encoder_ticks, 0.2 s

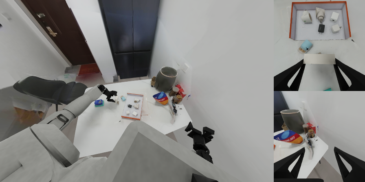R joints 31 -4 -2 127 -4 -26 -1, 444 -245 314, 94 -1 -34, 0 -100 2, 89. L joints -21 45 11 -83 -8 -4 70, 379 509 129, 20 -51 -84, -94 -35 -1, 77. Torso joints -137. Base. Head 31 55. Camera 121 80 909, 50 29 -81, 51 -86 2
2404,2001,2023,3492,2003,1756,2040,89,1809,2559,2171,1102,1958,2004,2848,77,-137,0,0,2048,2404,2669

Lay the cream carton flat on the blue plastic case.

2404,2001,2023,3492,2003,1756,2040,89,1800,2608,2144,1085,1894,1992,2853,75,-137,0,0,2048,2404,2669
